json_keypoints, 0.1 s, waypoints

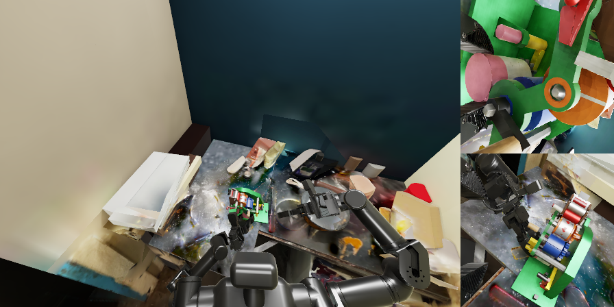R 356 -200 305, 18 64 -75, 38 -74 -55, 82. L 476 -39 56, 81 -38 -46, -16 -88 45, 61. Camera -75 76 1192, 70 -1 -71, -2 -100 0
{"right": {"points": [335.1, -277.4, 394.6, 336.7, -162.7, 332.9, 375.7, -238.1, 277.2]}, "left": {"points": [379.1, 6.3, 111.2, 469.6, -74.5, 74.7, 482.1, -3.4, 38.2]}}

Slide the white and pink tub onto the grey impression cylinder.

{"right": {"points": [334.7, -277.3, 394.7, 336.4, -162.4, 332.9, 376.0, -238.7, 277.1]}, "left": {"points": [380.2, 7.0, 112.6, 468.2, -83.6, 80.3, 484.1, 5.8, 33.9]}}
